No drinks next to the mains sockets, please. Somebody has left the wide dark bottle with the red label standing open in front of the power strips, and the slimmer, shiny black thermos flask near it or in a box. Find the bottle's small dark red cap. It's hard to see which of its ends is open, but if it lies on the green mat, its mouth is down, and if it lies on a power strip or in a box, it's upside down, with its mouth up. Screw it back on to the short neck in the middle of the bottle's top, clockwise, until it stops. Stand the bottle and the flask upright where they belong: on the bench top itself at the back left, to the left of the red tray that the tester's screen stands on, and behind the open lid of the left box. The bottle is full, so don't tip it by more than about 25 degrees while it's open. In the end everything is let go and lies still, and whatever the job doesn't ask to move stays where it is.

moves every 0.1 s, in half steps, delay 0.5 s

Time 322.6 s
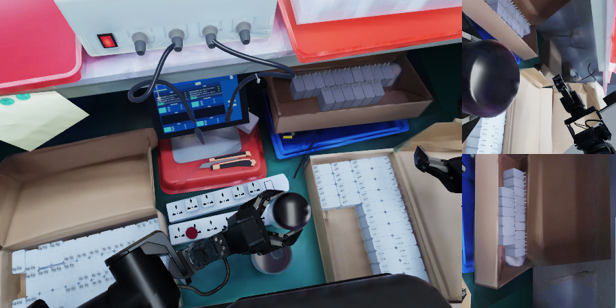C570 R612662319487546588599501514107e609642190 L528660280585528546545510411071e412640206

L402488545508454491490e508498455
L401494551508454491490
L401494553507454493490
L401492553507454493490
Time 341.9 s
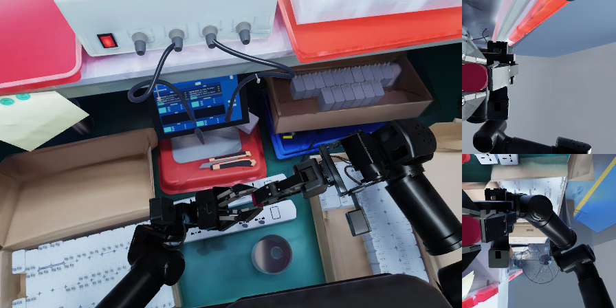C570 R513655283409527469473404496031e604645246 L513654283587451512513499401031e432652209

L500498500500500500540
L500498500500500500540
L500500500500500502540
L498502500500500502540
L500502498500502500537
L500500498500500500525
L500500500500500500510
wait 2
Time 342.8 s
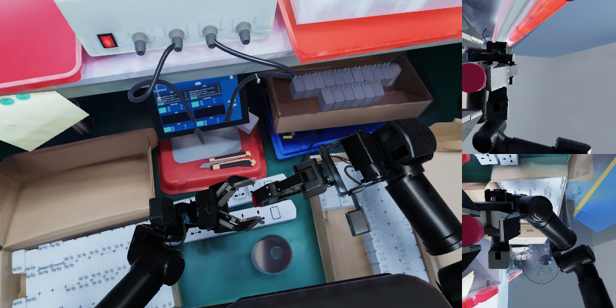C570 R513655283409527469473404496031e604645246 L513654283587452512513499401076e431652209

hold
hold
hold
hold
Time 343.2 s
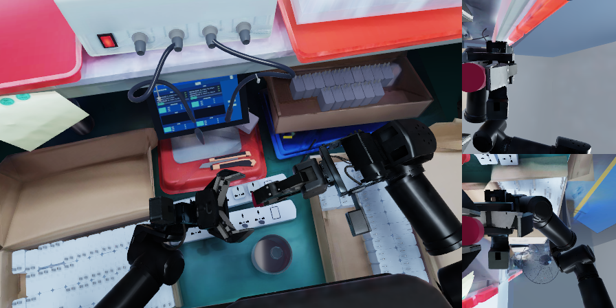C570 R513655283409527469473404496031e604645246 L513654283587452511513499401107e431652210

R527496499 L480512498
R553492500 L458524494
R545506490515484484490 L440542485502506513500
R524520478528470469490 L432550471502514521500
R511518474535464466490e526444570 L437552466506522532500
R508520469537462466490e520442569 L452550463509528540500
R508524469537460466490 L478552467510530545500
R508524469535462466490 L500554469510532543500
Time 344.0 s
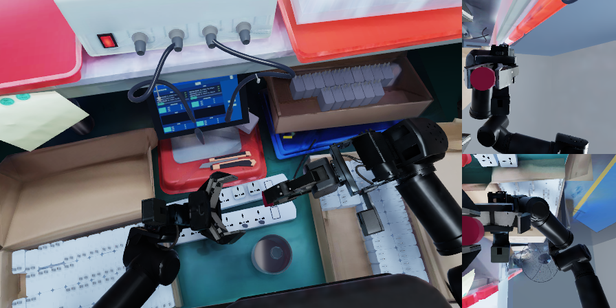C570 R519654283410529467471404494031e608643247 L508657282587452509511500401107e429651209

R508524469535462466490 L525554476511532541500e498494532
R508522469535462466490 L542560483510532543500e512502537
R506522469535460466490e478442565 L551556489511532539500
R506522469534460468490e468442565 L553556489511532539500
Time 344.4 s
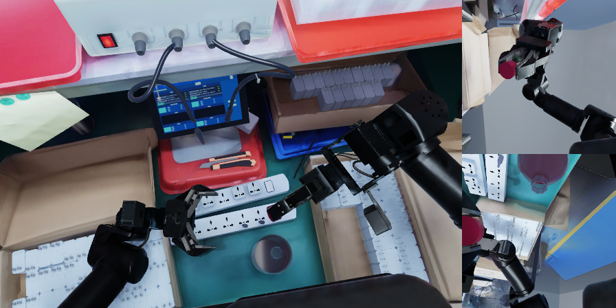C570 R521659277427554458456416468031e612634257 L497667275596471495496504400107e420646210

R505524472537460466490 L547548490508528534500
R505524471535460466490 L538536493507524528500
R504524468532460467490 L527526495507518520500
R503526470532460467490 L521518496506512513500
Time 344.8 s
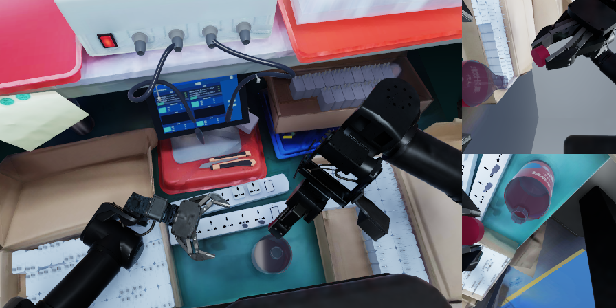C570 R524665270460582459451443434031e609624270 L502683268594508468467505406107e419643217

R503522474528466471490 L511510496502506509500
R502518478523470476490 L506500499
R503514484517478483490e440458528
R500510488512484488490e451458523
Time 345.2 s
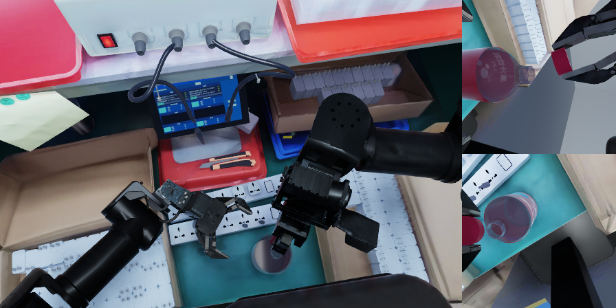C570 R525671265492597475462474411031e600615281 L510693266582532452450500414107e423644226

R502502502509492494490
hold
hold
hold
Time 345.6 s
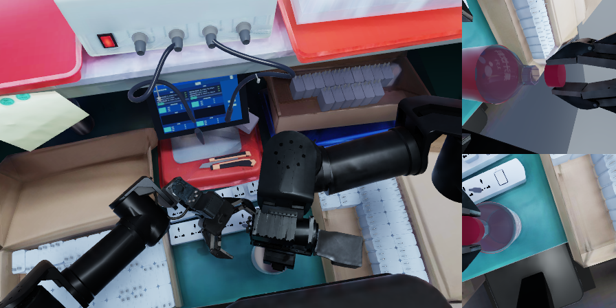C570 R526675260514599494480497402031e586610288 L512694266578536450446499416107e425644228

hold
R497504504 L516508491
R494510509 L530514483
R495520507 L544520470
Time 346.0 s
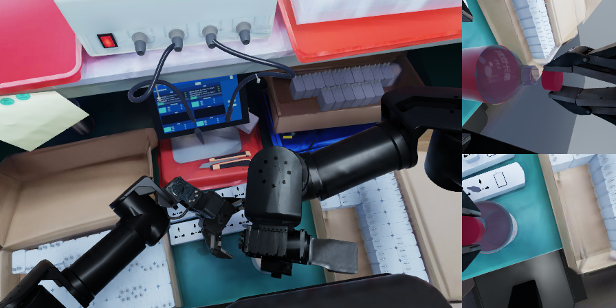C570 R526676259519598499484502401031e581605290 L512694266578536450446499416107e425644228

R496526501 L553524465
R498526498e492508499 L549522466
R499524496e494506499 L538518472
R500512500 L526516480
R500506500 L521512484
R500506500 L510508490
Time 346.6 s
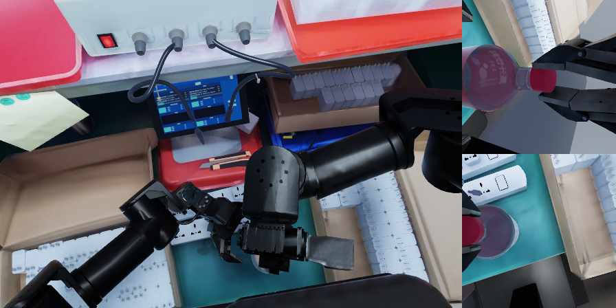C570 R525678261518598500484503401031e580606290 L517697264578537450447499415107e427645228

R502506500 L503504494
R502506500 L498504498
R502506498 L498504498
R502506498 L498504498
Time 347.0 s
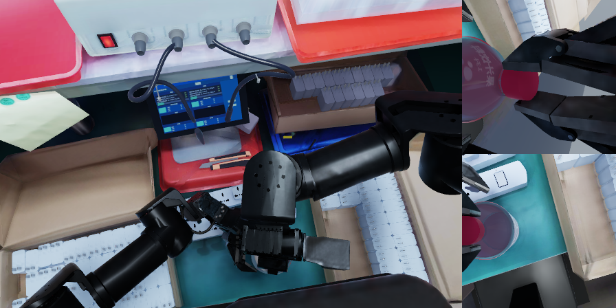C570 R525681261518598499485502401031e579607289 L526700258578537450446499416107e431648227

R502506500
R502506500
R502506500
R502506500
R502506500
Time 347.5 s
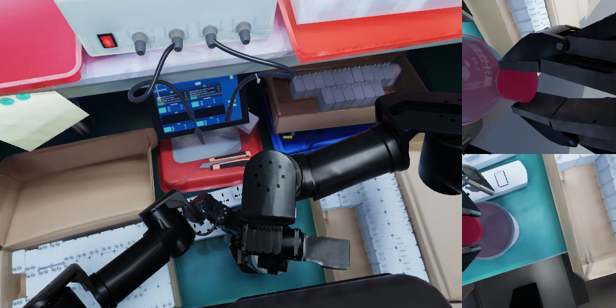C570 R525682261518598499485502401031e579607289 L527701258578537450446499416107e432648227

R502506498
R502506498
R502506500
R502506500 L500500500500500498460
R502506500 L500500500500500498460
R502506500 L500500500500498500460
R502506500 L500498500500498500460
R500506500 L500498500500500500460
R502506500 L500498500500500500460
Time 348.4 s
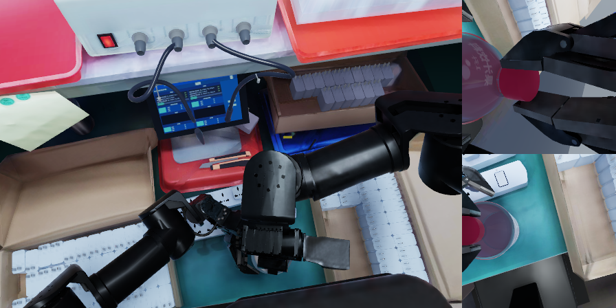C570 R525682261518598499485502401031e579607289 L527701257578536450446499416102e432648227

R502506500
R502506500
R502506500
R502506498
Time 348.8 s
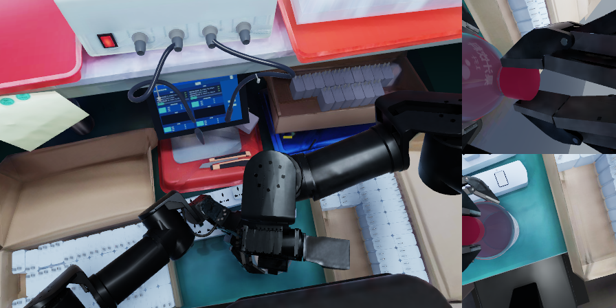C570 R525681261518598499485502401031e579607289 L527701257579536450447499415090e432648226

R500506498
R500506498
R502506498
R502506498
R502506498
R502506498
R502506498
R502506498
R502506498
R502506498500514500490 L502500500500492500490
R502508498500530500490 L502500502500482500490
R502508498500546498490 L504500503500470498490
R503508496498554498490 L504500501500464498490
R505506495498556500490 L506500499500462500490
R505504495498556502490 L504500501500462500490
R501500492498544502490 L502500498500472500490
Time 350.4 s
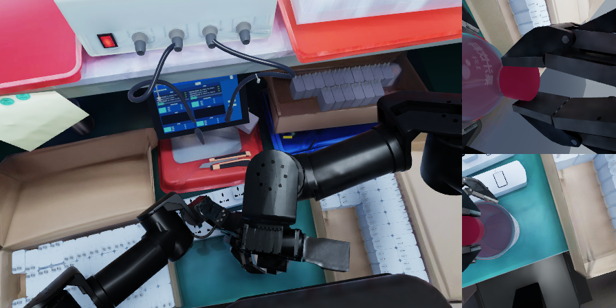C570 R525681261518598499478502402031e581608289 L527701258581537454450499413090e430648224

R501500494498532502490 L500502498500480500490
R501500496498516502490e514494499 L500502500500488500490
Re504490503
hold
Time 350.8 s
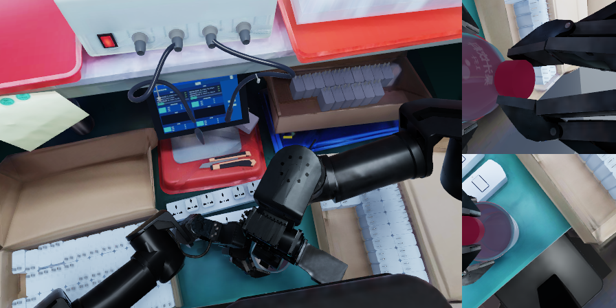C570 R525683261517598493443504418031e590610287 L527701259590536476475499403090e425648215

L499502504
L499502504
hold
hold
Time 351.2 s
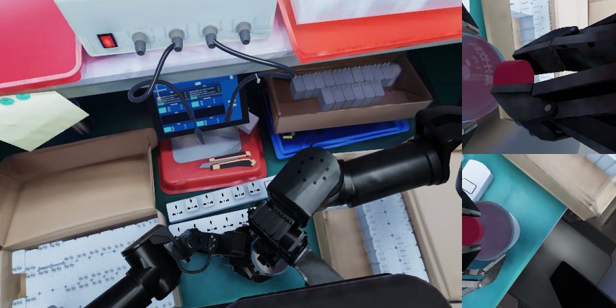C570 R525683260514598489428502430031e595611285 L528701258592536487487498401090e422647209

hold
R500500500500522500490 L500502502500498500490
R500500500500544500490 L500500502500494500490
R501502496498564500490 L500500502500490500490
R501502494498576502490 L500500498500488500490
R501500492500580502490 L502500498500486500490
R501500492498580502490 L503500496500488500490
R502500490498580502490 L501500496500488500490
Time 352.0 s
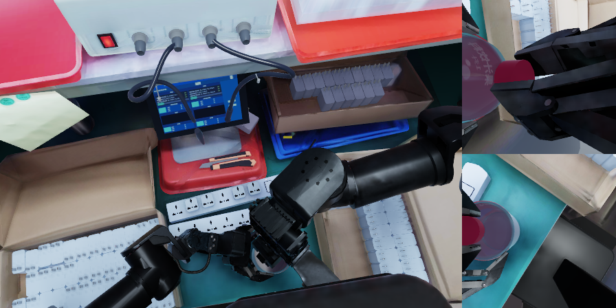C570 R525683260513598488424503435031e596611284 L528701259593536488488499401090e422647209

R499500492500582502490 L500500498498486500490
R500500488497582504490 L500500498498486500490
R498500487497580504490 L500500498498486500490
R498502487498562502490 L501500496500490500490
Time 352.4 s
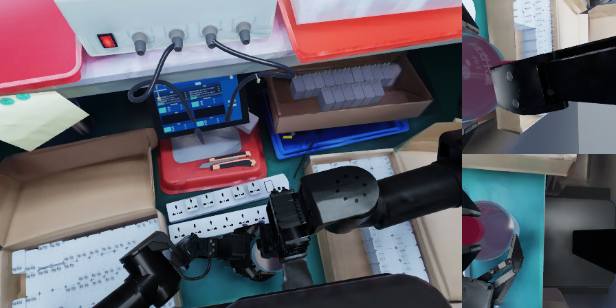C570 R525683260504598483400503491031e607616276 L528701260593536497497499400090e421647205

R495502485498544502490 L498500498500492500490
R496502489498520502490
R496502489
R498502491
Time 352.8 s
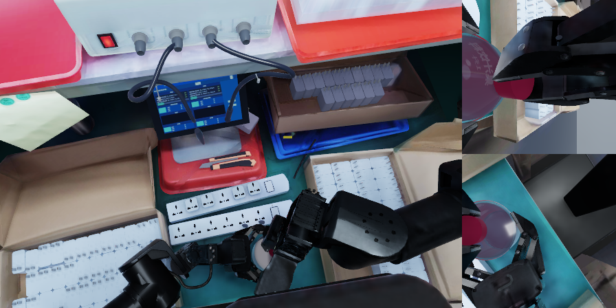C570 R525683260493599485414502551031e611623269 L528701260593536506506499400090e421646202

R498502491
R498500491
R498500491
R498502491
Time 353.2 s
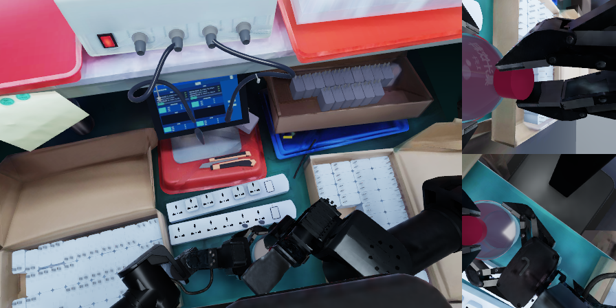C570 R525683260488598487431501572031e609628266 L528701260593536510510499401090e421646200

R498502491
R498500491
R498500491
R498500491
R497500493
R497502493
R498502491498500500525
R498500491498500500525
R499500494498498502521
R500500502500500502506
R504500503
hold
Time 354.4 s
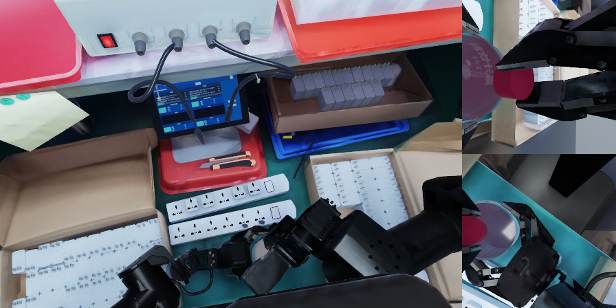C570 R525683260488598487431501572032e609629266 L527701260593536510511499401090e420646200

hold
hold
hold
R500474500
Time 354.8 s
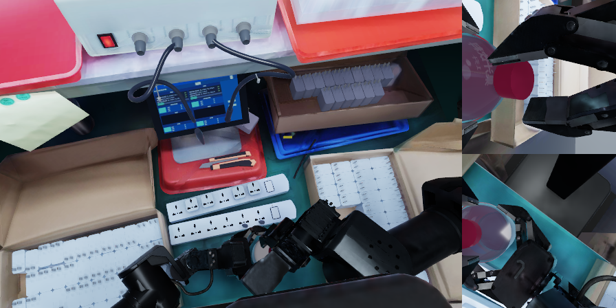C570 R524683258488598486430502572055e609629266 L528701260593536510511499401090e420646200

R500448500
R528436515499506506500
R558438525496512511500e589448470
R593458536494520513500e630434422 L500476500
R606474542493522515500 L500452500
R617484540490524512500 L502414502
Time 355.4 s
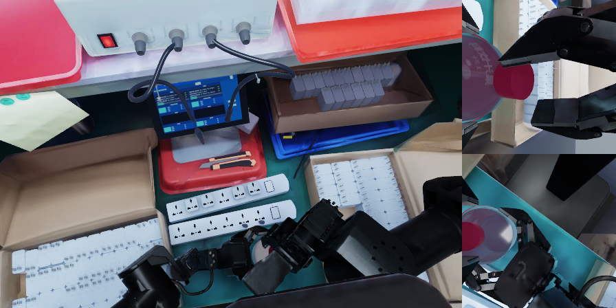C570 R525680258488598485431503572055e611627265 L528701260593536510511499401090e420646200

R621484541490526510500 L499394506
R606488540493522507500 L499384506
R593492536495518505500 L499386506
R567494525497514504500 L485394517504494499490e479482490
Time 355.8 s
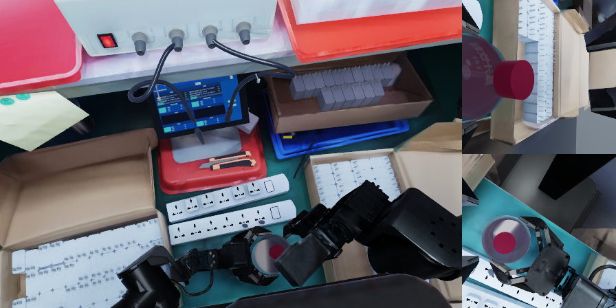C570 R537669262478596481436500577055e627616258 L528699259593537509511498401090e419645199

R553498520498510500500 L468402529507488497490e479480484
R525498509 L444438540507470495490
R511502504 L428466550509454496490
L416486549507450497490
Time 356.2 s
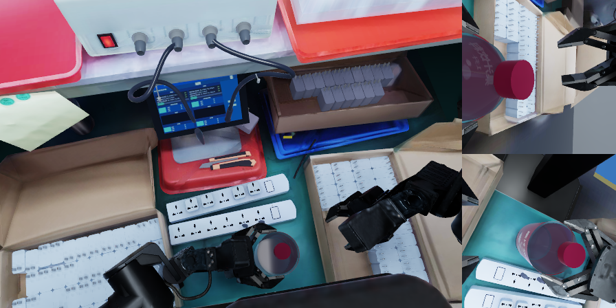C570 R557666268465591478448501585055e645592240 L528679259593537509511497401090e413641199

L414486549507452495490
L409488552509452498490
L409490552507452497490
L411488551507452495490e509486449
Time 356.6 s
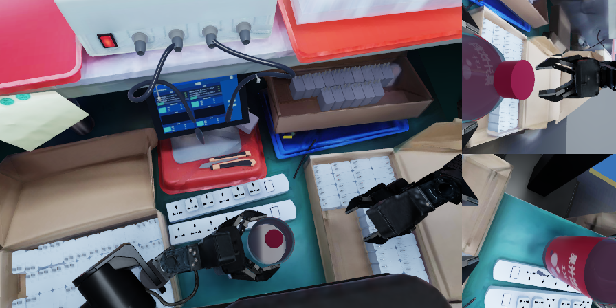C570 R565665272463590479453501588055e647581235 L520663266591533526527501404090e408635194

L411488553509452496490e522500449
L409492554509450496490
L408494556507450495490
L408498556507450495490
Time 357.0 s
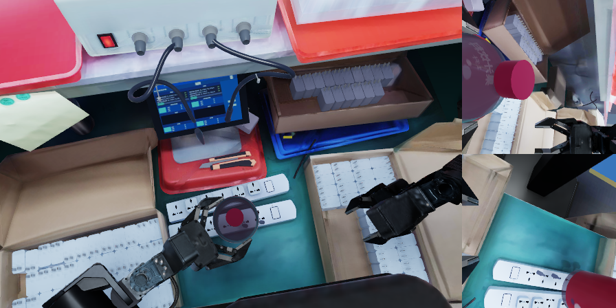C570 R565665271463590479453501588055e647581235 L502660277576528558559505420090e404627183

L408498556509450496490
L408502556509450496490
L410500559511450496490e566552494
L408498558511450496490e572558505
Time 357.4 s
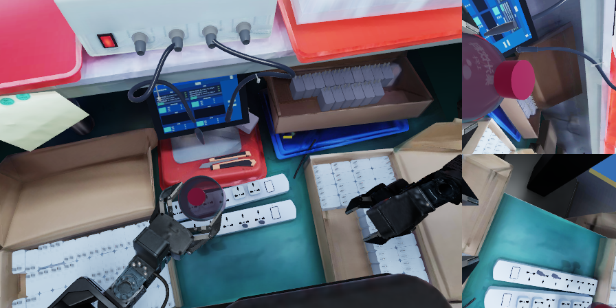C570 R565665271463590479453501588055e647581235 L484658288552522583584507446090e408627174

L406500558511450494490
L406498560511450496490
L407496560511450496490
L417494566511454496490
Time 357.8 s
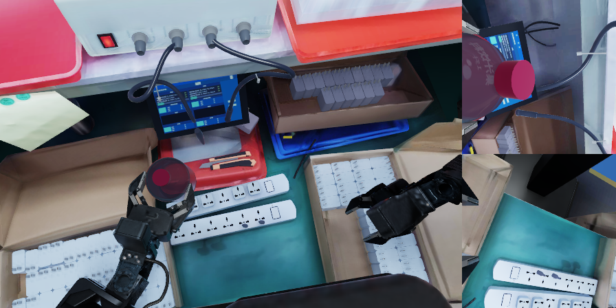C570 R565665271463590479453501588055e647581235 L466659299519516597598505480090e417634171

L424496571509456496490
L437494586508468499490
L451492599506480501490
L456488606506484503490
